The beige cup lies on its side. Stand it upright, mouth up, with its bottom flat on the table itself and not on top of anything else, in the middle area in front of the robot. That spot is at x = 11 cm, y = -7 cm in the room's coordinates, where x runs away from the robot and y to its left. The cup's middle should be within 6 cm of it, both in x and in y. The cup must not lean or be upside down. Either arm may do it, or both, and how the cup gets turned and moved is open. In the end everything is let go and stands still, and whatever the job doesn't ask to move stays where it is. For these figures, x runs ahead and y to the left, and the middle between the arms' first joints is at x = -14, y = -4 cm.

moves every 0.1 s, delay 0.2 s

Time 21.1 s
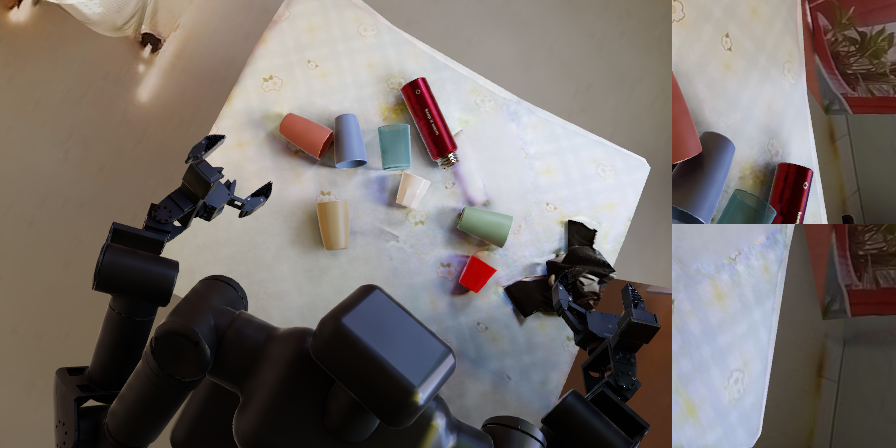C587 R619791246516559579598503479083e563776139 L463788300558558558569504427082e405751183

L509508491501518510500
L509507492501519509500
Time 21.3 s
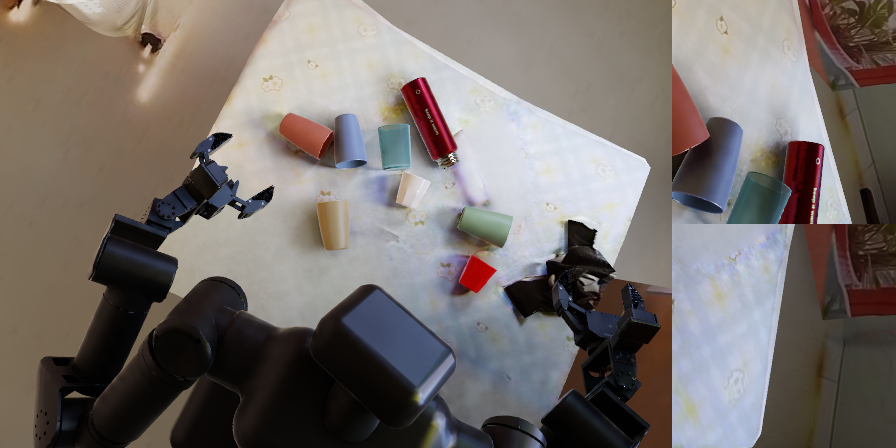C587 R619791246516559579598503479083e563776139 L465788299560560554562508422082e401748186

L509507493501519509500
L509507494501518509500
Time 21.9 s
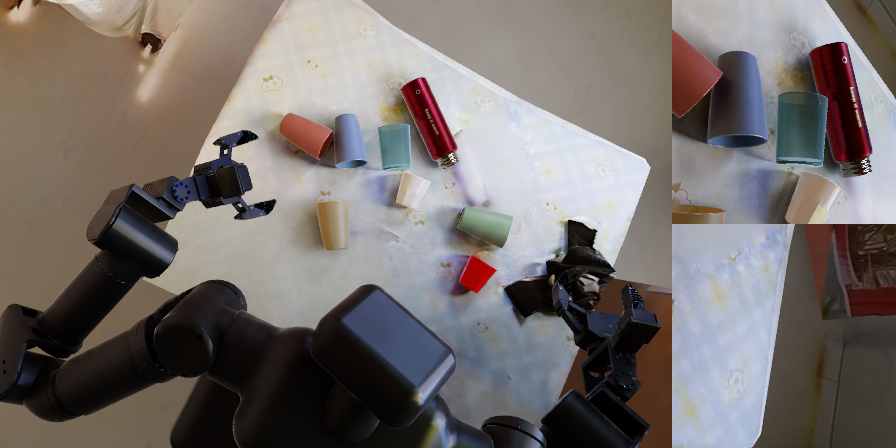C587 R619791246516559579598503479083e563776139 L471792294564572529522519404082e385738206

L510509493500519508500e489484543
L511509492500520507500
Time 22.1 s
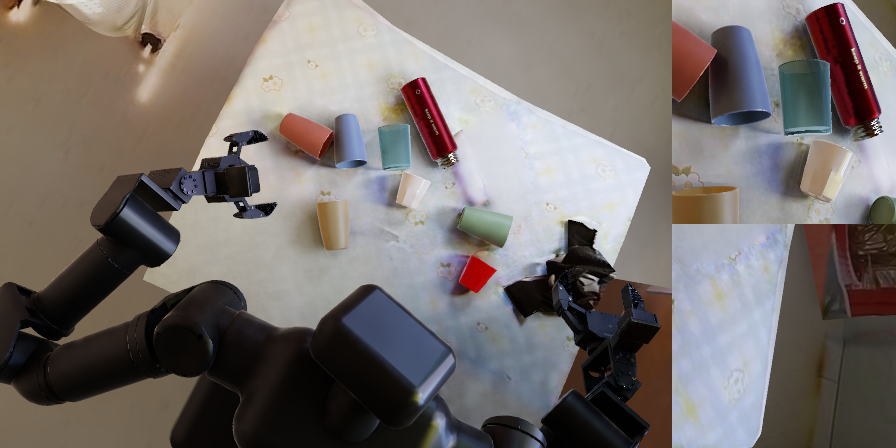C587 R619791246516559579598503479083e563776139 L473793293563574522511520403082e382736212

L510509492499520507500
L510510493499519507500
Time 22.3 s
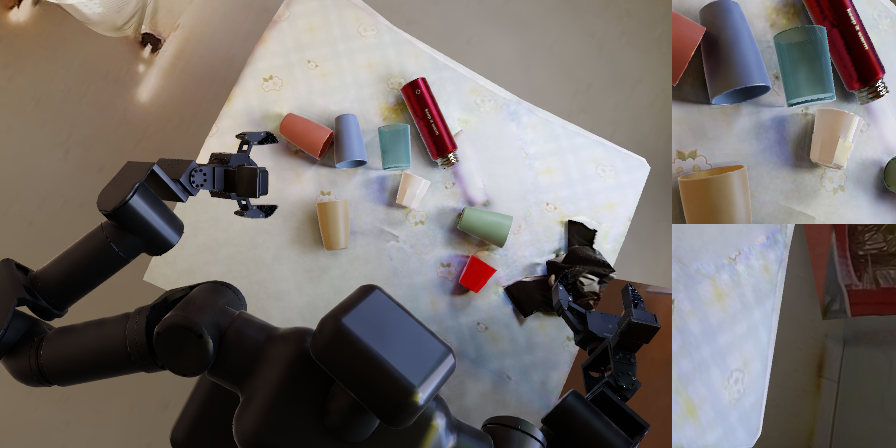C587 R619791246516559579598503479083e563776139 L476795291561578512493520402082e380732222

L511509494500519507500
L511509494500520506500
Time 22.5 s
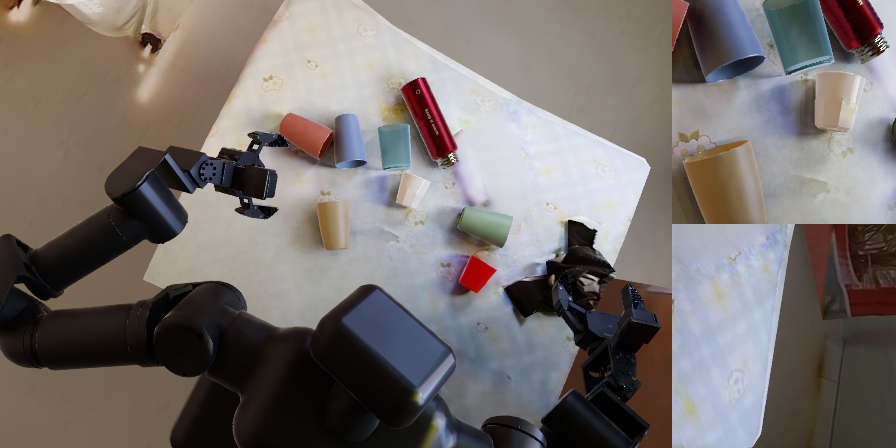C587 R619791246516559579598503479083e563776139 L478797289558581503478519404082e379729231

L511510494500520506500
L510511494499520506500
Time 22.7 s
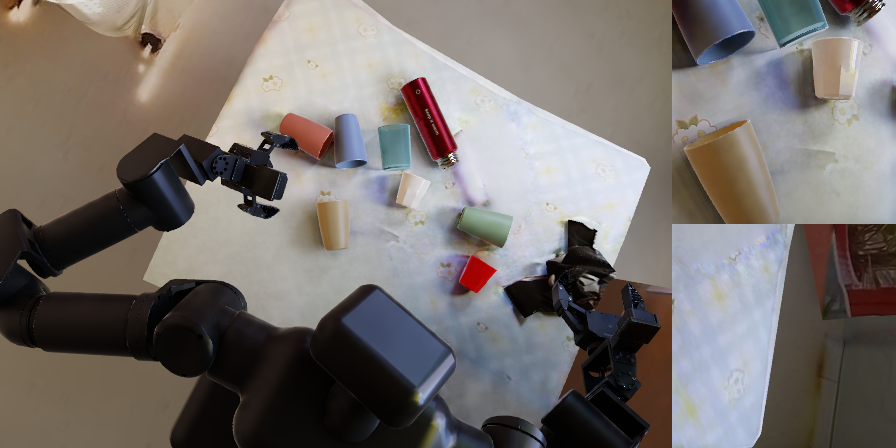C587 R619791246516559579598503479083e563776139 L480799288554584495465517408082e380727240

L511511493499520505500
L510511494499520505500
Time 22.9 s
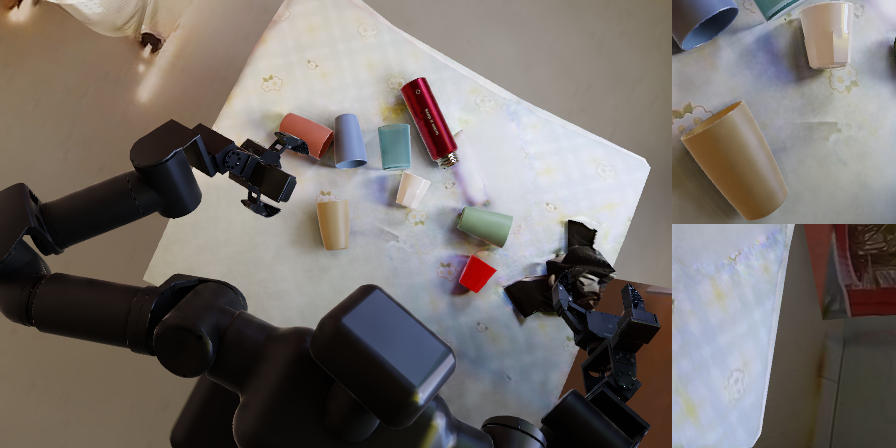C587 R619791246516559579598503479083e563776139 L482801286550586487451515414082e382723249

L510511494500520505500
L511512495500520504500
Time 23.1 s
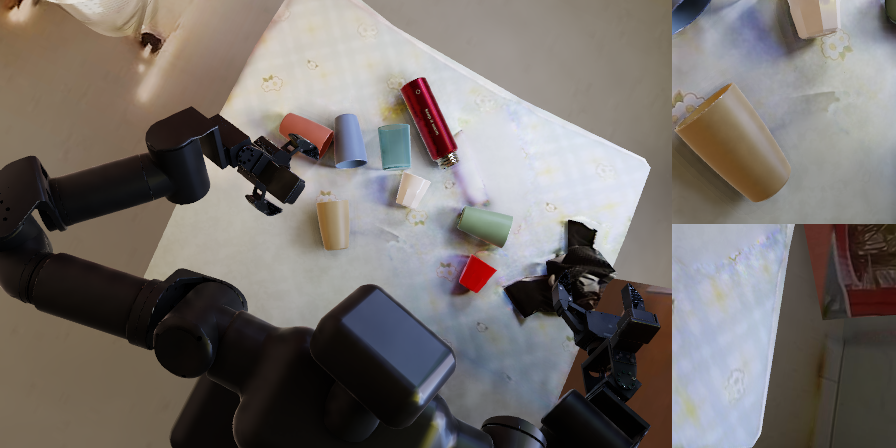C587 R619791246516559579598503479083e563776139 L484803285546587482442513420082e384721257

L511513494499520504500
L509514493499520504500
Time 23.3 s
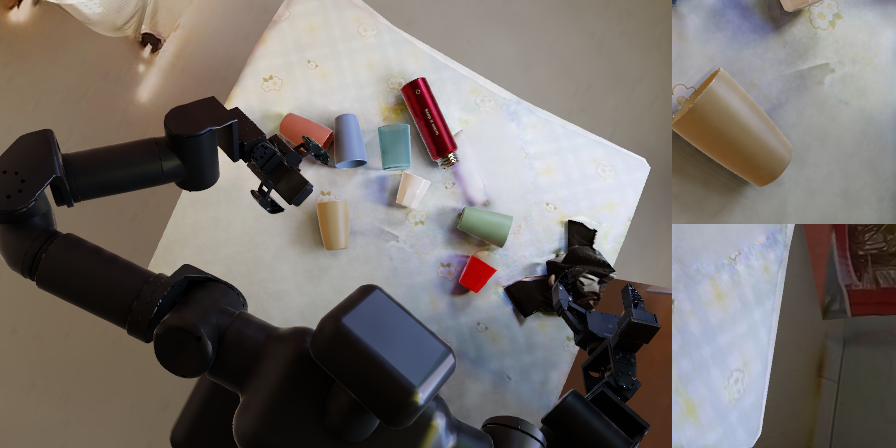C587 R619791246516559579598503479083e563776139 L486805284540588475431511429082e388716266

L509513493500519503500
L508511494500516502500
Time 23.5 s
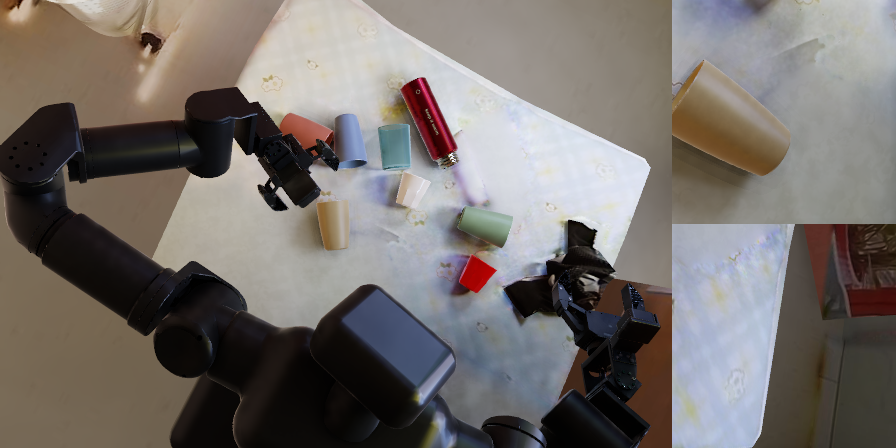C587 R619791246516559579598503479083e563776139 L489807283534589470421509439082e395712275

L507509496500513502500
L504506499500507501500
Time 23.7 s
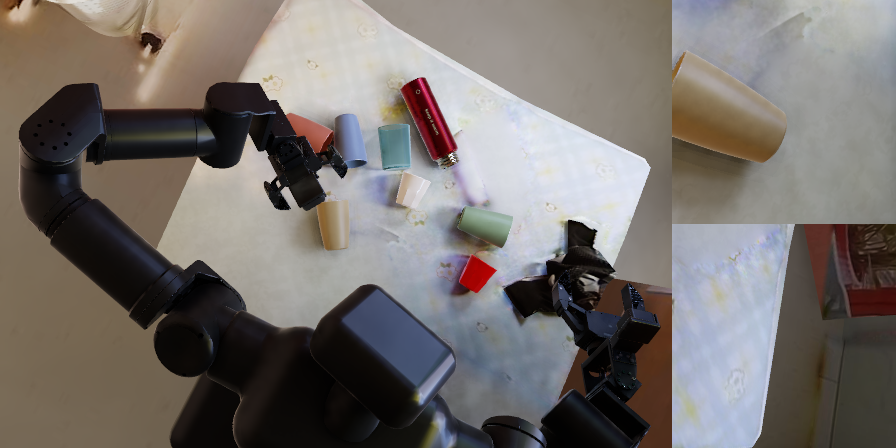C587 R619791246516559579598503479083e563776139 L490809281527590465413507451082e402709282

L503505499500506501500
L503505499500506500500
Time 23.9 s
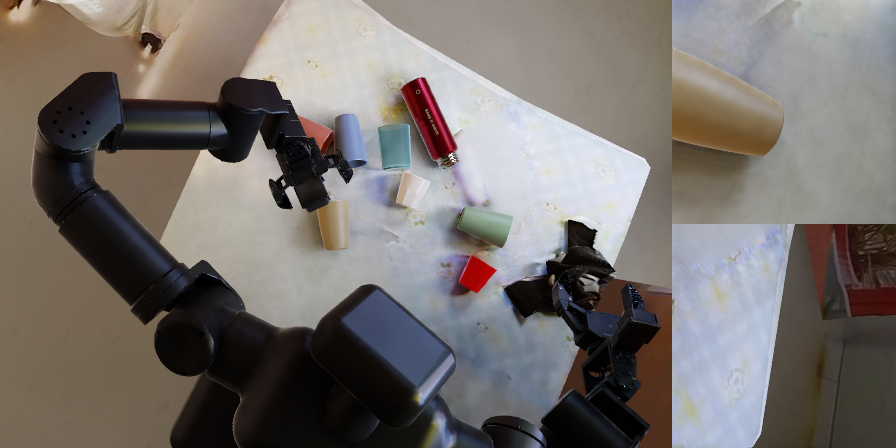C587 R619791246516559579598503479083e563776139 L492811280522590462409506460082e407707287

L504504498501507500500
L504505499501506501500
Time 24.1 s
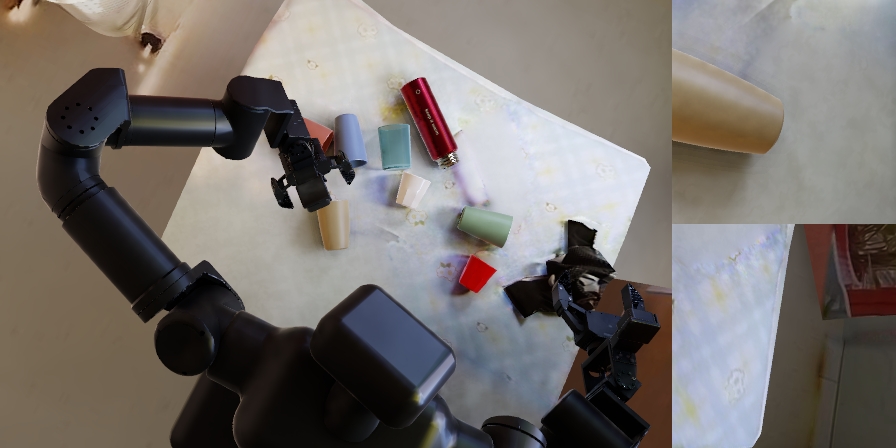C587 R619791246516559579598503479083e563776139 L493812280521590461407506464082e410707289

L504504498500506501500
L504504499500506500500
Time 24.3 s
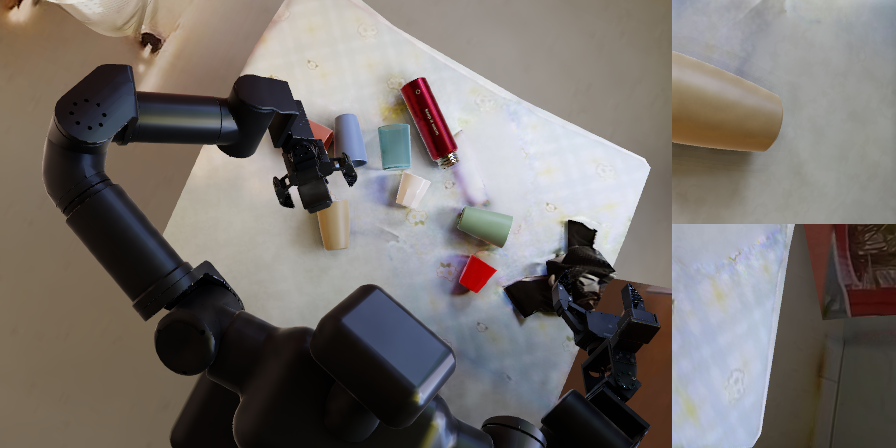C587 R619791246516559579598503479083e563776139 L493813279519590461406506468082e412707290

L502503499500505500500
L501502500
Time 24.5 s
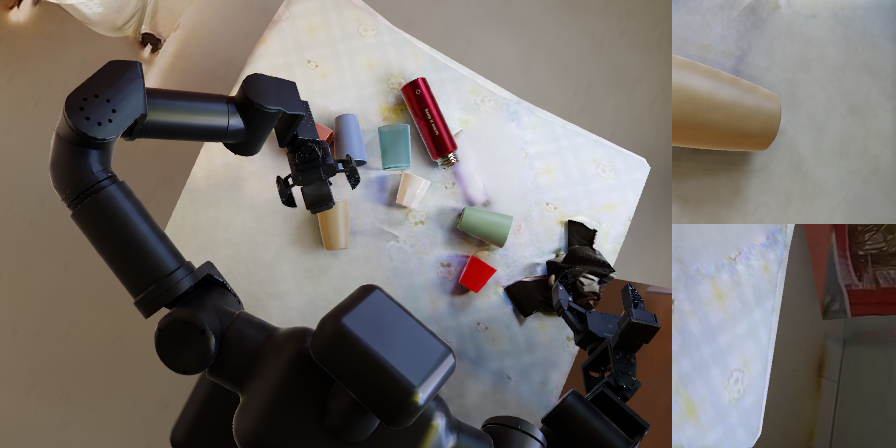C587 R619791246516559579598503479083e563776139 L494814279517590460404505472082e414707292

hold
hold
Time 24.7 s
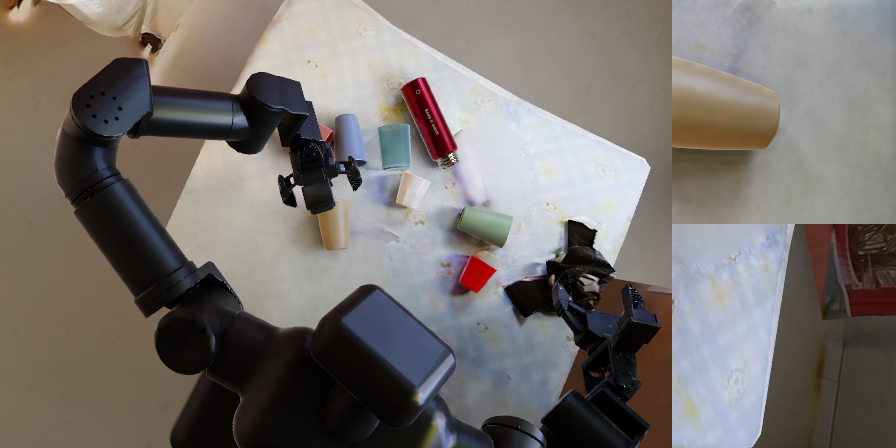C587 R619791246516559579598503479083e563776139 L494814279516590460403505474082e416707292

hold
hold
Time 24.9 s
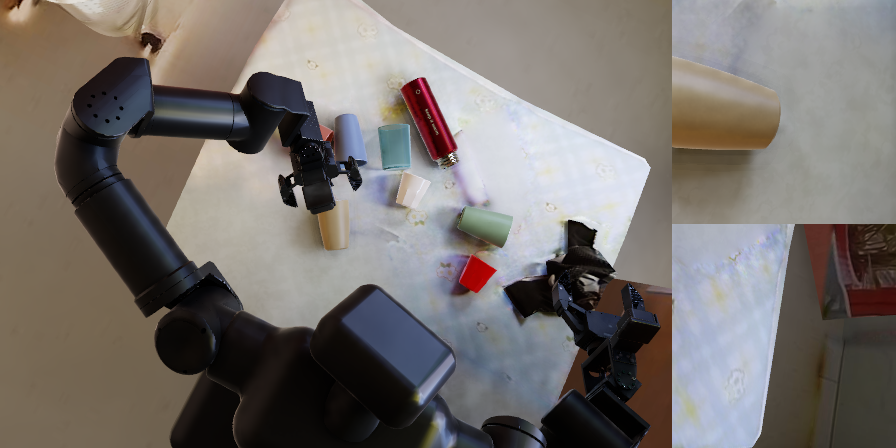C587 R619791246516559579598503479083e563776139 L494814279515590460403505475082e417707293

L504511497498507501500
L507521495496514501500
L507530489496512501500
L504533486498507501500
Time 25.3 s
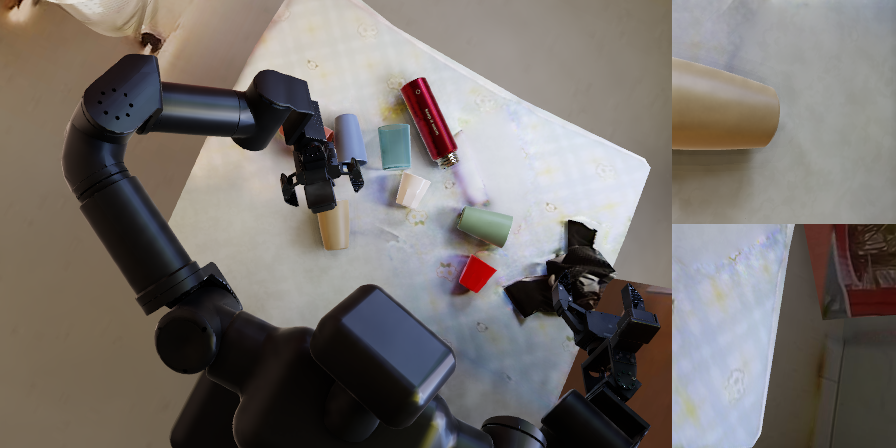C587 R619791246516559579598503479083e563776139 L495815278514590458403505478082e419707294

L502530483498504501500
L501518489
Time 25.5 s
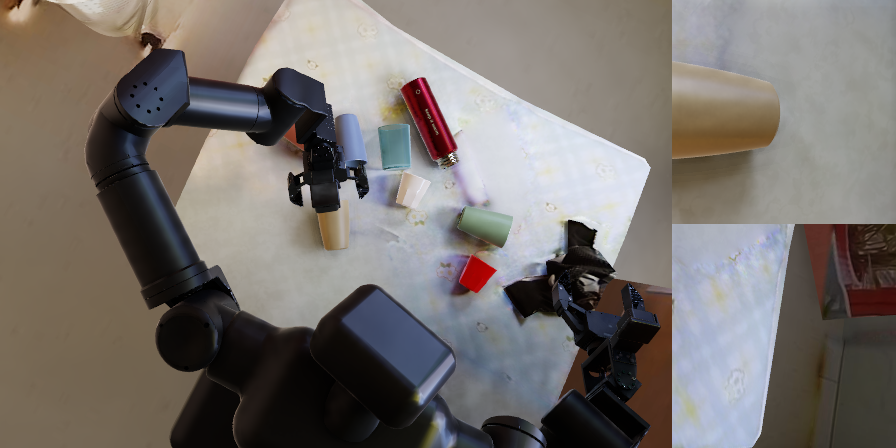C587 R619791246516559579598503479083e563776139 L497821277509589455401504487082e426710297

L501515492
L502515493
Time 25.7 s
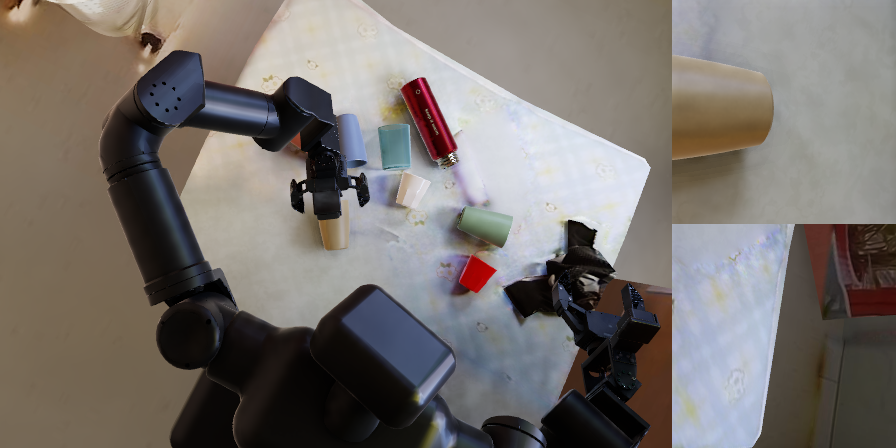C587 R619791246516559579598503479083e563776139 L497828273507588453400503491082e431714298

L500515492
L500512493
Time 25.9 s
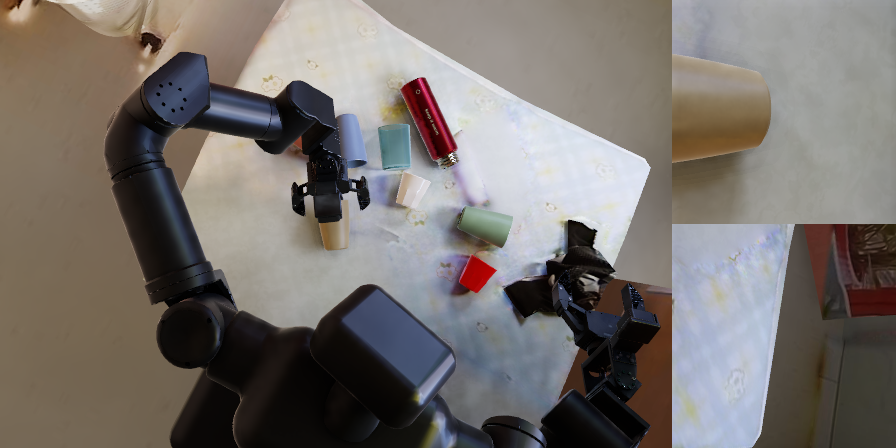C587 R619791246516559579598503479083e563776139 L498830272507588453400503491082e432715299

L500510495
L500508496
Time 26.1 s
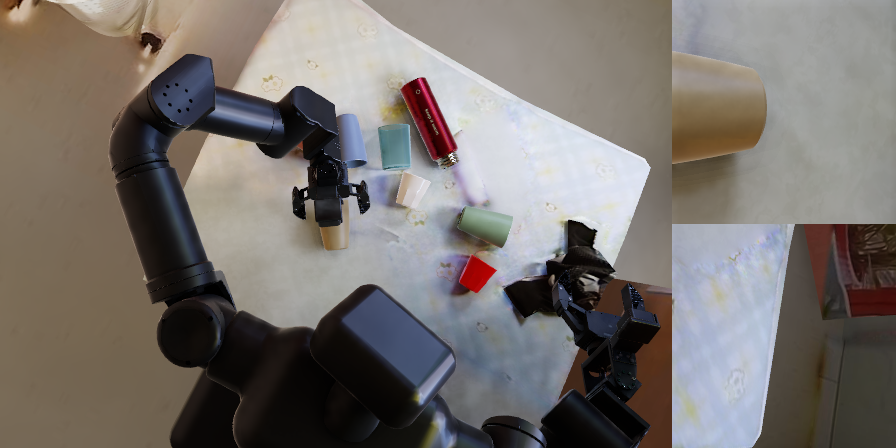C587 R619791246516559579598503479083e563776139 L498833271507588453400503491082e433717299

L500507497
L501506497
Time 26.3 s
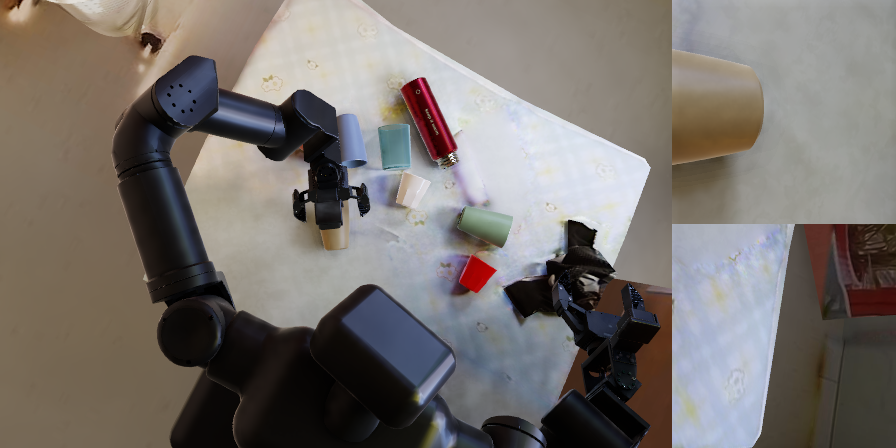C587 R619791246516559579598503479083e563776139 L498835269507588453400503491082e434718299

L501506497
L500505498
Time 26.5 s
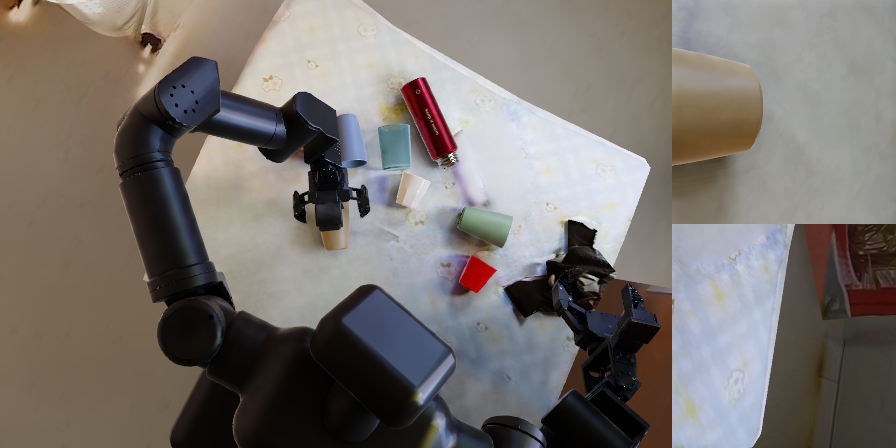C587 R619791246516559579598503479083e563776139 L498836269507588453400503491082e434719299

L500505498
L500503499
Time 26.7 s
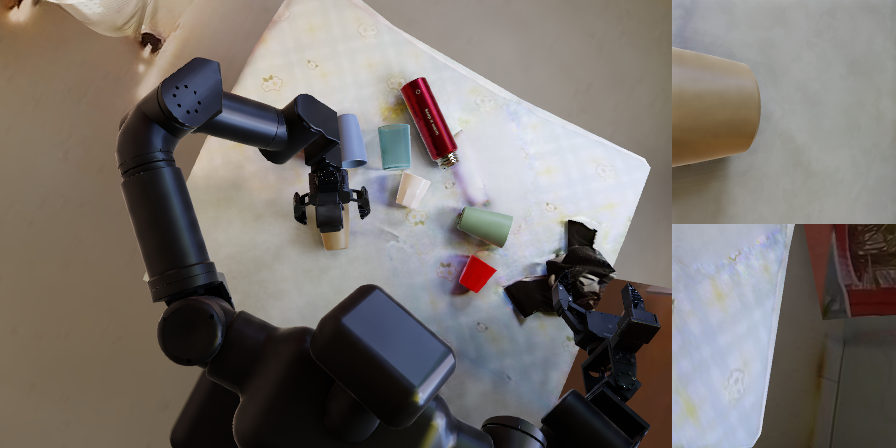C587 R619791246516559579598503479083e563776139 L498837268507588453400503491082e435719299

hold
hold
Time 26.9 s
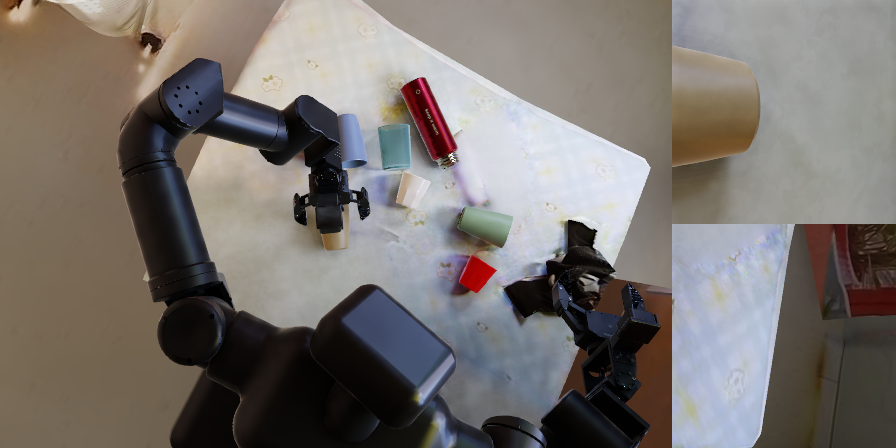C587 R619791246516559579598503479083e563776139 L498838268507588453400503491082e435720299

hold
L500500500500500500460
L500500500500501500460
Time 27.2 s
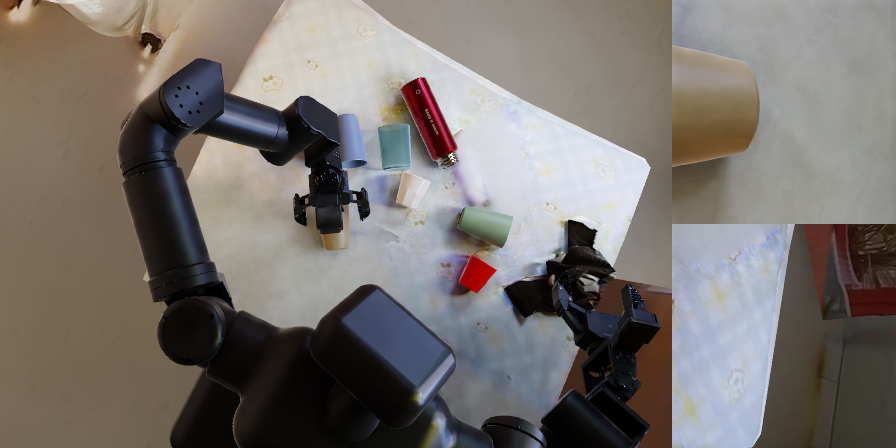C587 R619791246516559579598503479083e563776139 L498838268507588453400503491082e435720299

L500500500500501500460
L500500500500500500460
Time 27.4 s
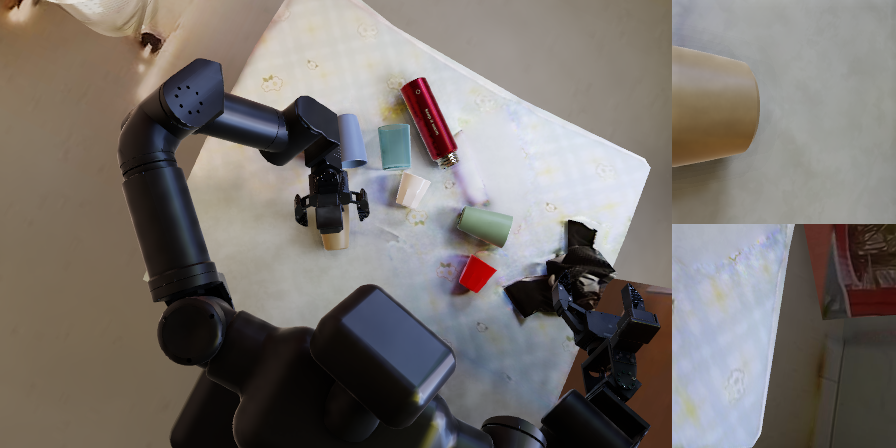C587 R619791246516559579598503479083e563776139 L498838268507588453400503491072e435720299

L500500500500500500460
L500500500500500500460
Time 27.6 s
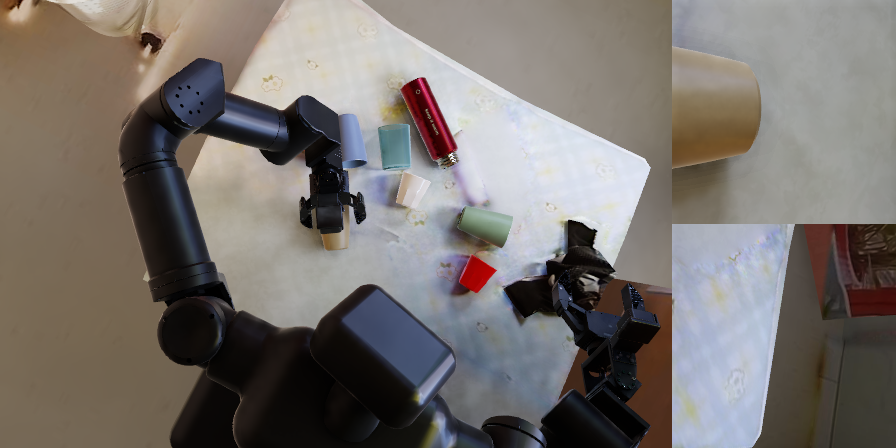C587 R619791246516559579598503479083e563776139 L498838268507588453400503492063e436720299

L500500500500500500460
hold
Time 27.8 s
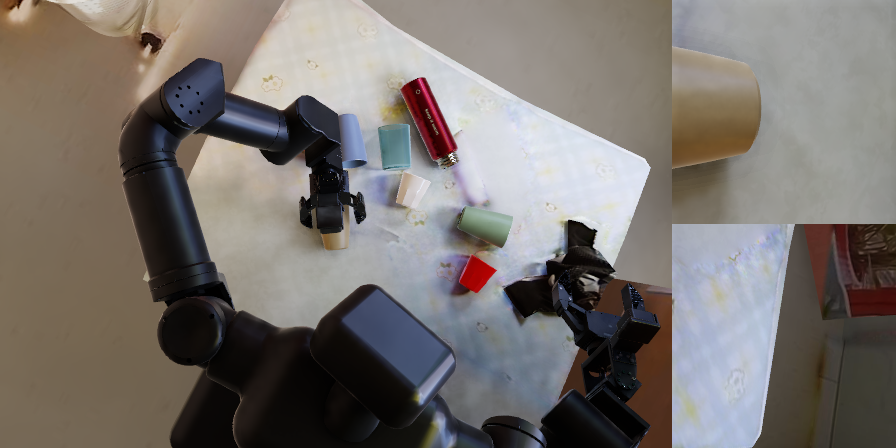C587 R619791246516559579598503479083e563776139 L498838268507588453400503492063e436720299

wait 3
L500488499
L501475499501501499490
L503463501506505496490
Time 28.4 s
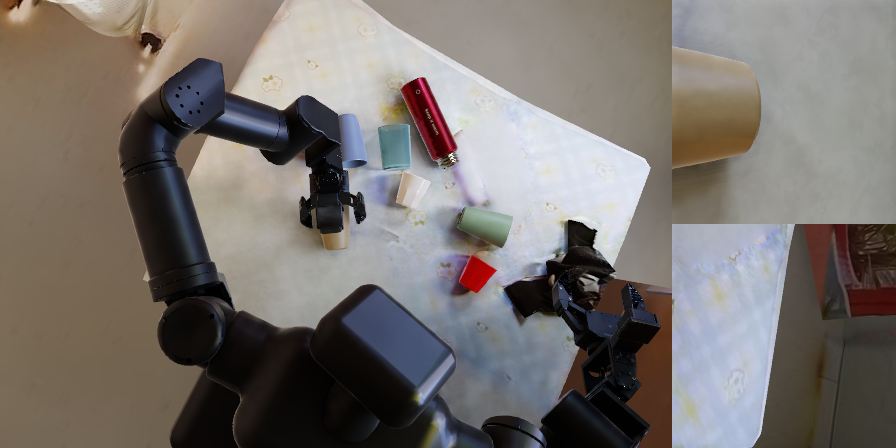C587 R619791246516559579598503479083e563776139 L498838268506588453400503492063e435719299

L505458502510509493490
L507464500512511491490
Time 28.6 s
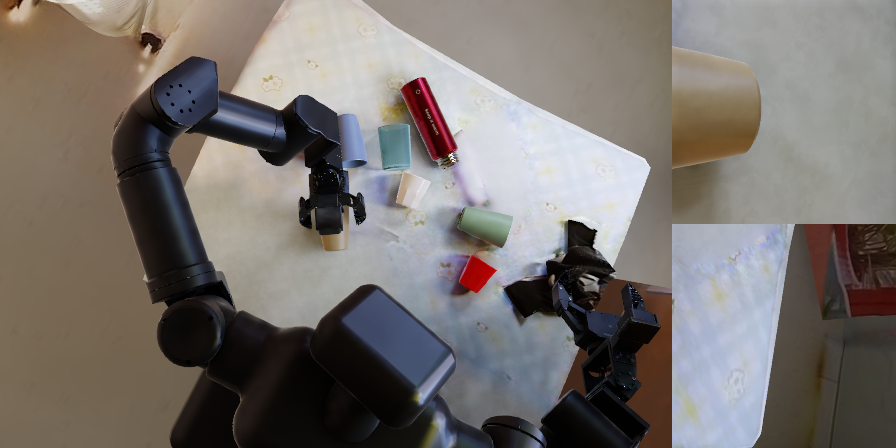C587 R619791246516559579598503479083e563776139 L498832268507589455400504494063e433716299

L507472500513512491490
L508478498513512491490
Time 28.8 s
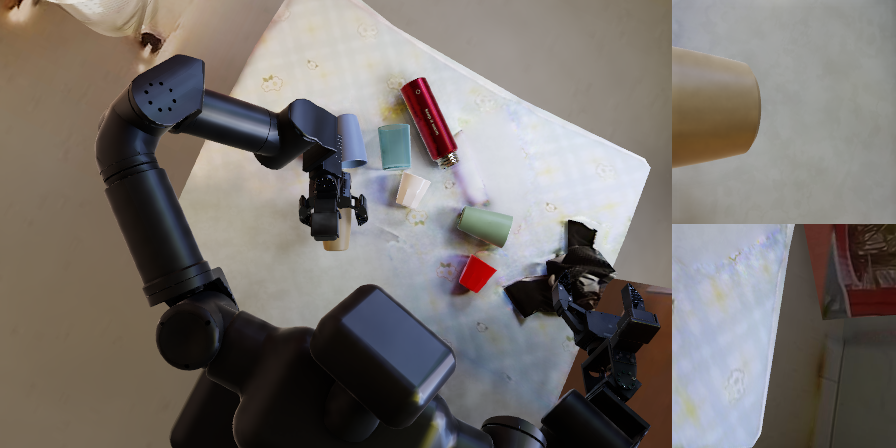C587 R619791246516559579598503479083e563776139 L499826268508591459400508499063e429712298

L510480497513512491490
L512483496513512490490
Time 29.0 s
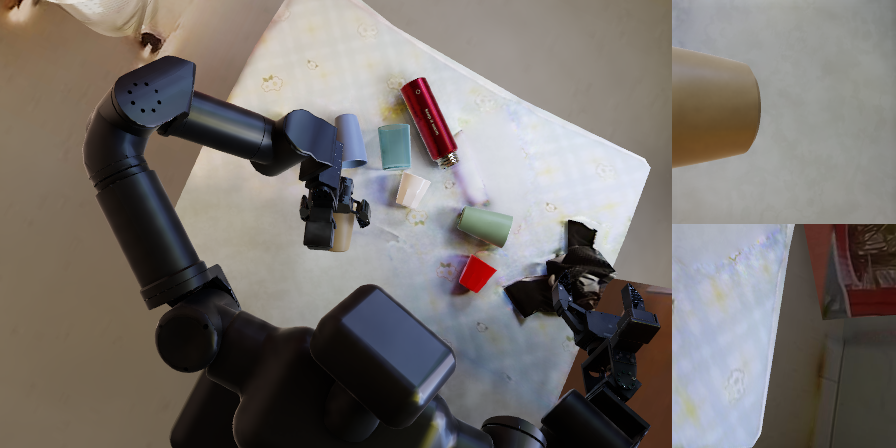C587 R619791246516559579598503479083e563776139 L500821268510594467401514508063e426709297

L513484496513512490490
L515486495513511491490
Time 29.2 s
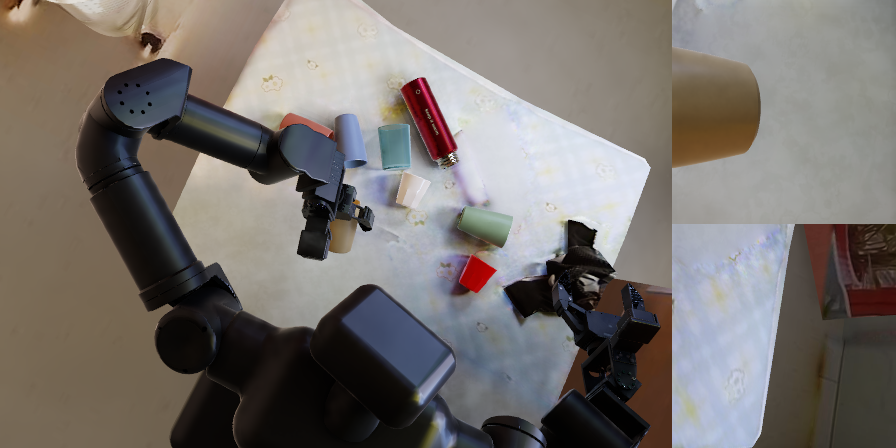C587 R619791246516559579598503479083e563776139 L502817268514596475404519518063e424706296

L517488494513511491490
L519491492513512491490
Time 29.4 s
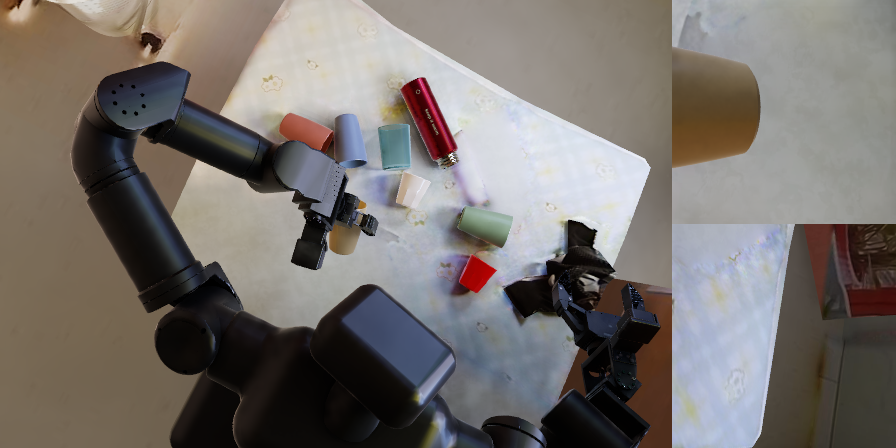C587 R619791246516559579598503479083e563776139 L506813267520597485408524531063e423705296

L519492491513512491490
L520494489512511491490
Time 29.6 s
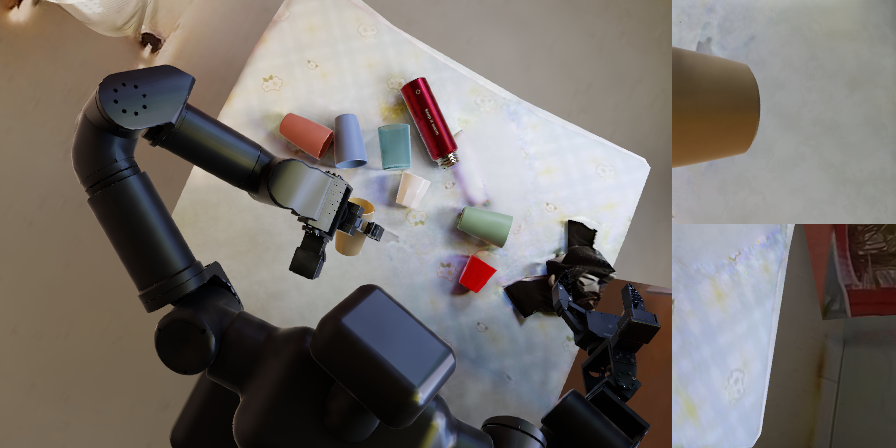C587 R619791246516559579598503479083e563776139 L510811266526596493413527540063e424704296

L521496488512511491490
L521498488512511491490
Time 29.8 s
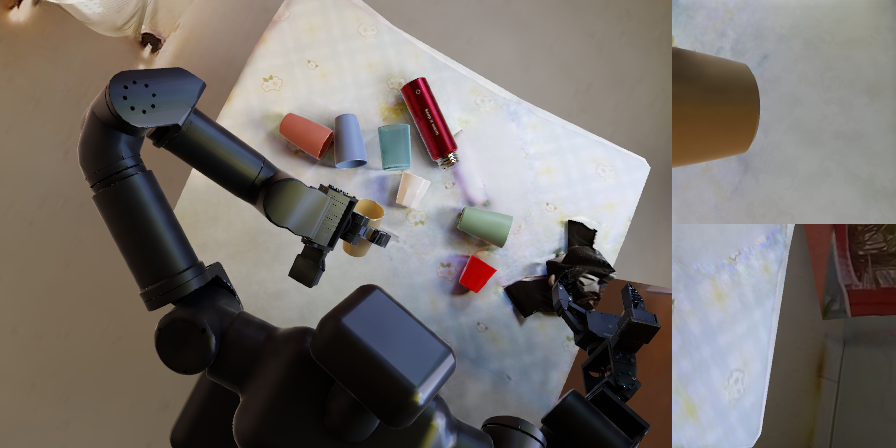C587 R619791246516559579598503479083e563776139 L514810266532595500418528550063e427705297

L521499487513511491490
L521501488513511491490
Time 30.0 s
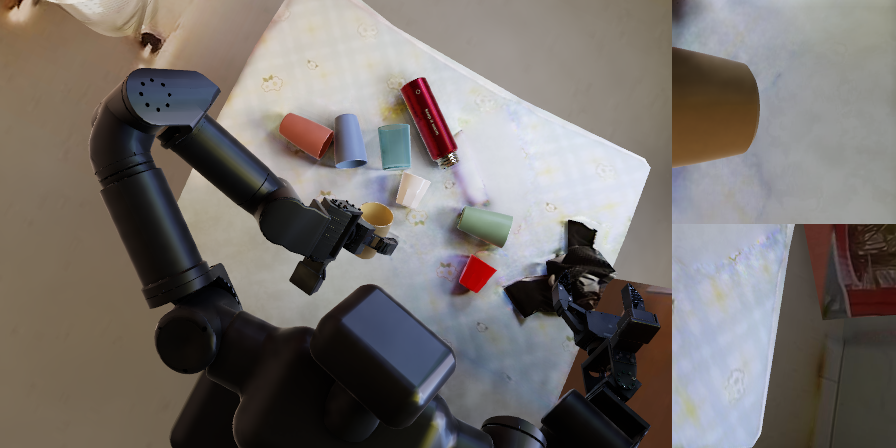C587 R619791246516559579598503479083e563776139 L518809265537593505423528557063e430706298

L521502486512511491490
L520504488513510491490
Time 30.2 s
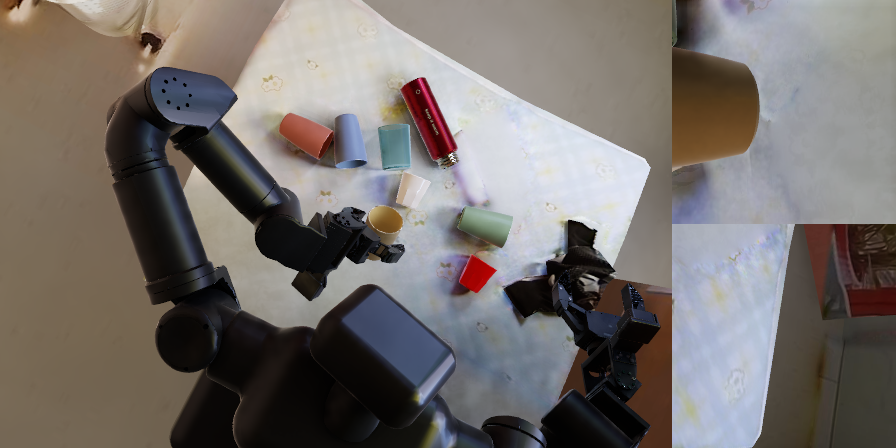C587 R619791246516559579598503479083e563776139 L524808263546588512431527567063e436709300

L519506490513510491490
L517508490513510492490
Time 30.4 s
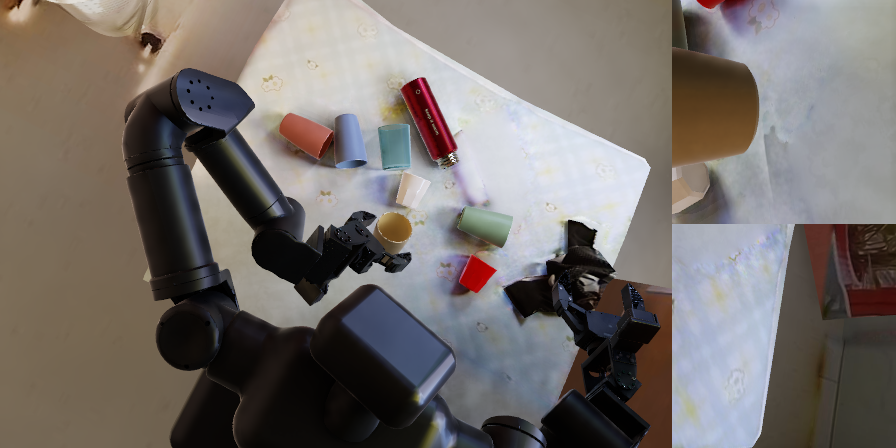C587 R619791246516559579598503479083e563776139 L529808260554583517438525575063e441713301

L516509492514510492490
L514511492514510491490
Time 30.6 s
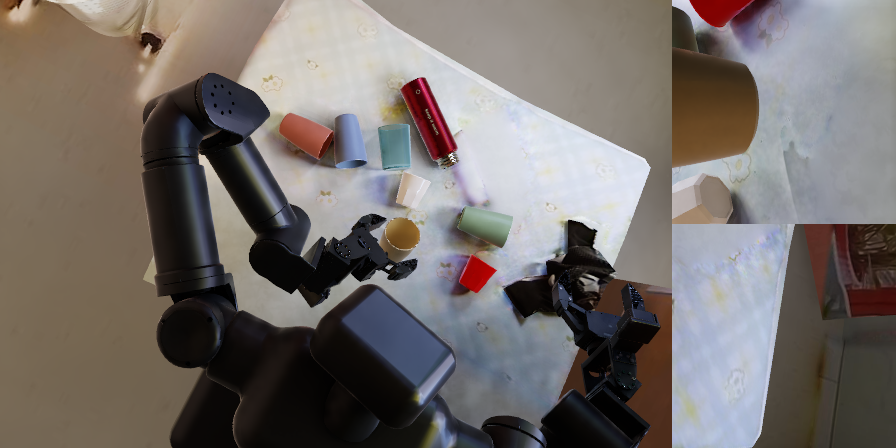C587 R619791246516559579598503479083e563776139 L533809259560577521446521581063e446718301

L511513493514509491490
L508520494514509492490
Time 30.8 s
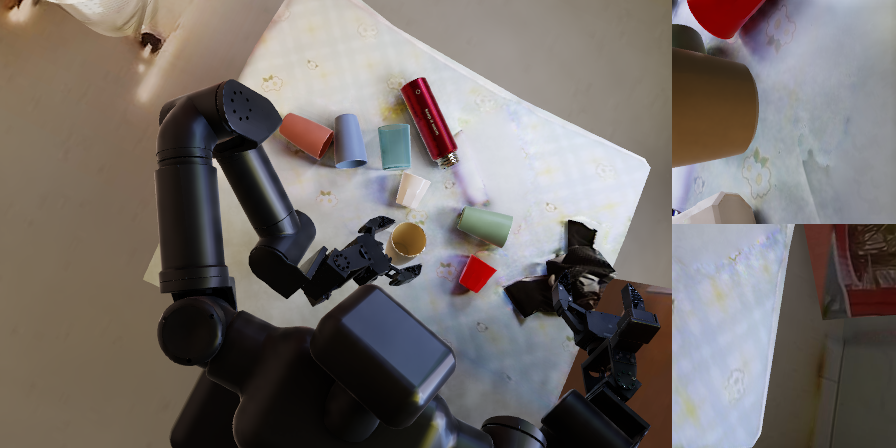C587 R619791246516559579598503479083e563776139 L536810258565572523451517586063e450721301

L507523494513508492490
L502517496508505496490
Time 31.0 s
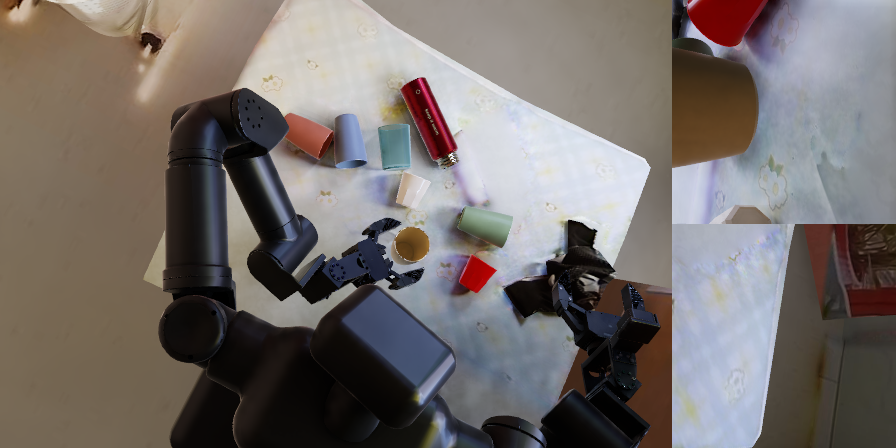C587 R619791246516559579598503479083e563776139 L538812257572565526458510590063e453727300

L500515497503502499490
L501513500
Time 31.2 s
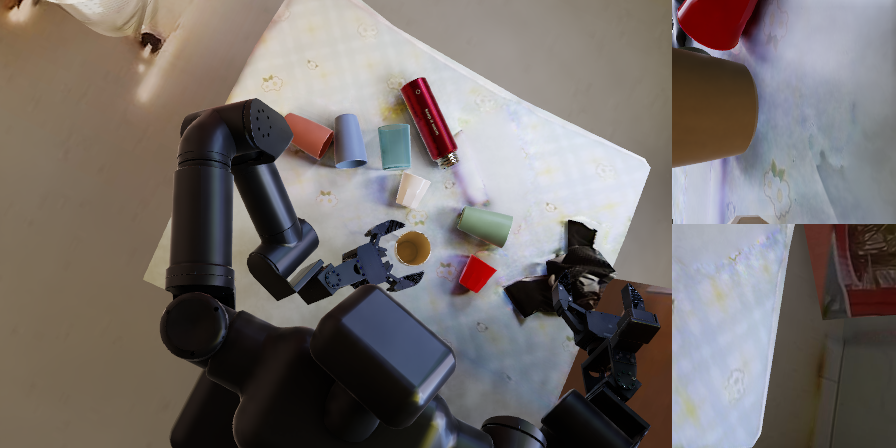C587 R619791246516559579598503479083e563776139 L540816256577557528464504593063e455733298

L500513500501500499490
L501510499
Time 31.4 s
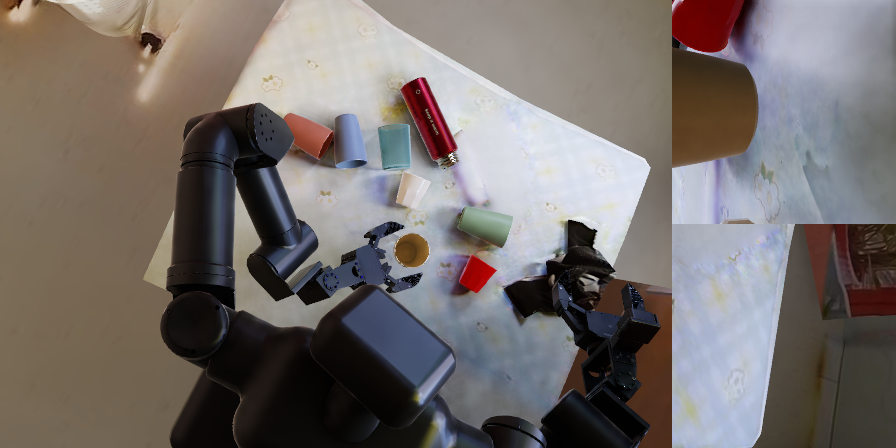C587 R619791246516559579598503479083e563776139 L540819256578556528466501594063e456736297

L500509499
L501506499
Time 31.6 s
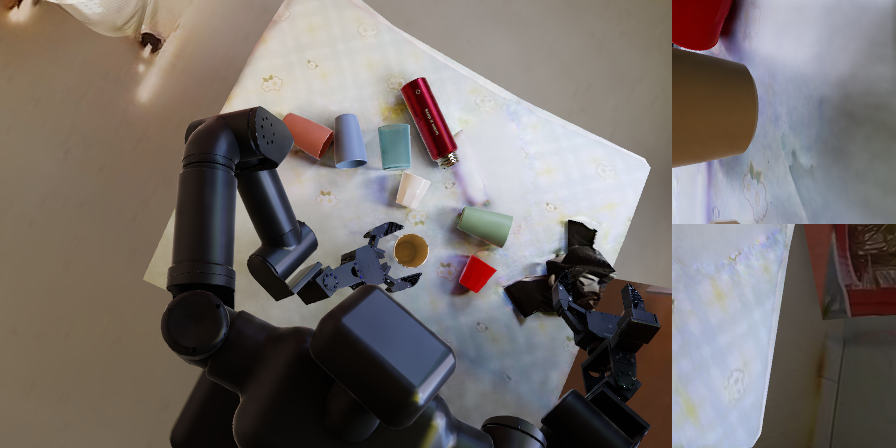C587 R619791246516559579598503479083e563776139 L540822256578555528466501594063e456738296

L501505499501501500490
L501505500
